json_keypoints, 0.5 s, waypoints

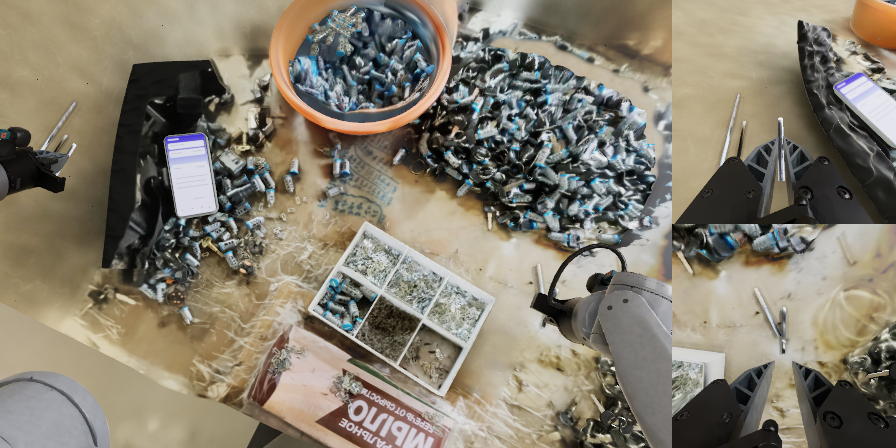R 424 -286 65, 12 0 -99, 1 -100 0, 19. L 301 597 81, 62 3 -78, 3 -100 -2, 5. Camera 161 -11 953, 27 13 -95, 44 -90 0
{"right": {"points": [410.1, -286.4, 184.6, 424.2, -266.3, 65.5, 424.6, -305.6, 65.4]}, "left": {"points": [225.9, 593.1, 175.1, 301.0, 584.6, 81.0, 300.3, 609.7, 81.6]}}

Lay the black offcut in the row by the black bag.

{"right": {"points": [410.1, -286.3, 184.6, 424.2, -265.7, 65.5, 424.6, -306.1, 65.4]}, "left": {"points": [225.9, 594.8, 129.8, 300.0, 589.0, 35.1, 299.5, 608.9, 35.6]}}
